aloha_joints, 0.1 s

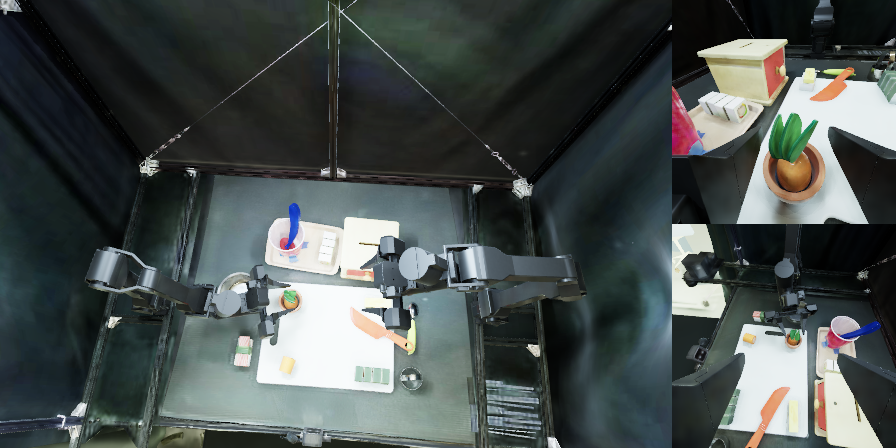R joints 0 75 88 -54 1 0, -18 -103 337, -2 76 -65, 100 5 2, 86. L joints -4 93 18 54 -21 -5, 11 87 83, 24 -91 -34, -97 -24 -5, 60. Camera -236 -38 1235, 37 0 -93, 3 -100 1
[-0.065, 1.624, 0.310, 0.944, -0.372, -0.091, 0.70, 0.000, 1.302, 1.535, -0.938, 0.021, -0.004, 1.00]

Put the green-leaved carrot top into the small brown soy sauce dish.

[-0.065, 1.627, 0.306, 0.962, -0.373, -0.090, 0.67, 0.000, 1.302, 1.535, -0.938, 0.021, -0.004, 1.00]
